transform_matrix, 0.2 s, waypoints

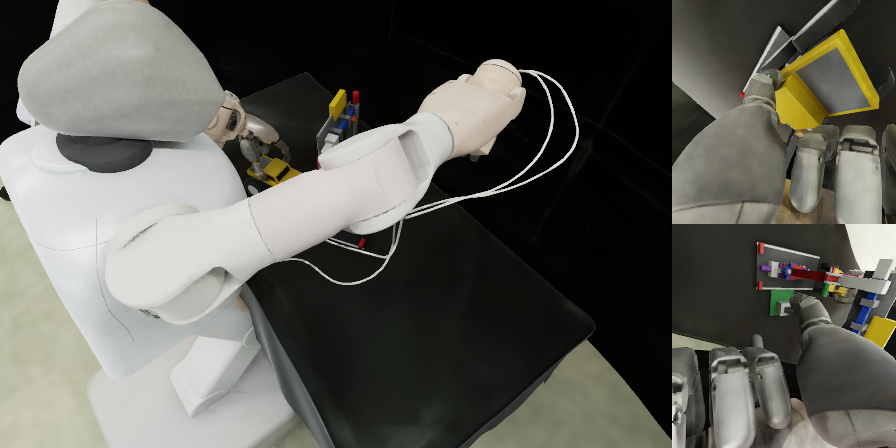R 566 -163 271, -49 13 -86, -87 -9 48, 57, tips -53 -64 202, -50 -132 201, -22 -78 97, -3 -80 91, 16 -85 80. L 343 168 113, -7 -27 -96, 93 33 -16, 64, tips -52 61 199, -51 139 199, -25 78 97, -3 80 93, 15 86 83. Camera -18 -594 950, 36 49 -79, 80 -61 -1
right matrix: 0.012 -0.873 -0.487 0.566 -0.988 -0.086 0.130 -0.163 -0.156 0.479 -0.864 0.271; gripper: 0.057; thumb: -0.053 -0.064 0.202; index: -0.050 -0.132 0.201; middle: -0.022 -0.078 0.097; ring: -0.003 -0.080 0.091; little: 0.016 -0.085 0.080
left matrix: -0.356 0.932 -0.069 0.343 0.906 0.326 -0.271 0.168 -0.230 -0.159 -0.960 0.113; gripper: 0.064; thumb: -0.052 0.061 0.199; index: -0.051 0.139 0.199; middle: -0.025 0.078 0.097; ring: -0.003 0.080 0.093; little: 0.015 0.086 0.083

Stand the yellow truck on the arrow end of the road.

right matrix: 0.010 -0.873 -0.487 0.565 -0.988 -0.085 0.131 -0.164 -0.156 0.480 -0.863 0.271; gripper: 0.059; thumb: -0.053 -0.065 0.202; index: -0.049 -0.130 0.201
left matrix: -0.332 0.940 -0.083 0.347 0.916 0.301 -0.266 0.156 -0.225 -0.164 -0.961 0.112; gripper: 0.046
